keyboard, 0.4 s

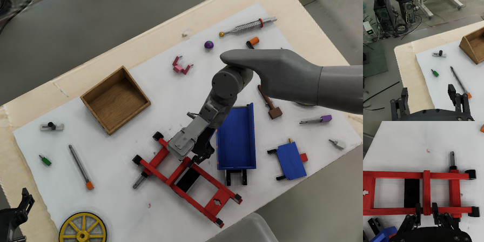R 15 967 222, -35 82 -46, -81 -1 59, 20. L -359 844 106, -21 58 78, 97 1 26, 70. Camera 1038, 0 95 31, 100 0 0

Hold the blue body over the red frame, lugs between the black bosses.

R> d17 r11 w4 i15 q6 l1
